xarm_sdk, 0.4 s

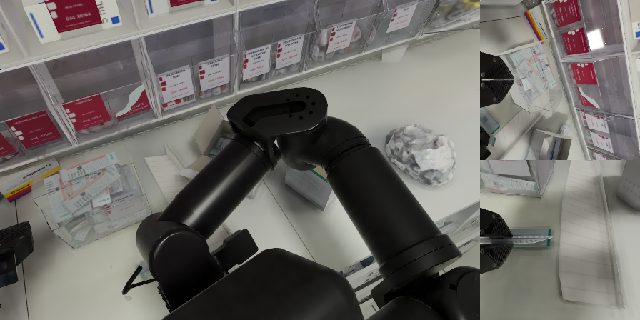R 358 1 56, 59 3 -81, -81 -8 -59, 7. L 380 175 336, 68 -41 -61, -51 -86 0, 0. Camera 41 37 796, 51 -33 -79, -52 -85 1
right.set_servo_cartesian([358.4, 1.4, 56.0, -144.1, -1.1, -85.3])
right.set_gripper_position(59)
left.set_servo_cartesian([380.4, 175.3, 336.5, 179.7, -52.7, -30.2])
left.set_gripper_position(0)

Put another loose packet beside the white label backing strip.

right.set_servo_cartesian([338.9, 6.9, 35.3, -145.0, 0.1, -83.8])
right.set_gripper_position(0)
left.set_servo_cartesian([380.6, 175.4, 336.4, 179.7, -52.7, -30.2])
